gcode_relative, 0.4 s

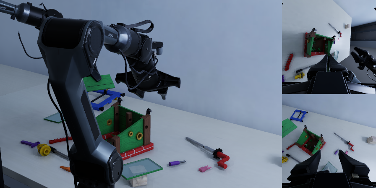R 310 -202 217, 64 25 -73, 38 -93 1, 56. L 331 32 214, 19 -66 -73, -5 -75 66, 6. Camera -577 -894 577, 73 61 -31, 64 -77 0

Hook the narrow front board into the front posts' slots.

T1 G91 G1 X-3.9 Y-2.5 Z-2.9 A-0.1 B0.5 C-0.2 S56.3
T2 G91 G1 X-37.3 Y-31.1 Z-29.2 A16.0 B-13.2 C-33.1 S0.0
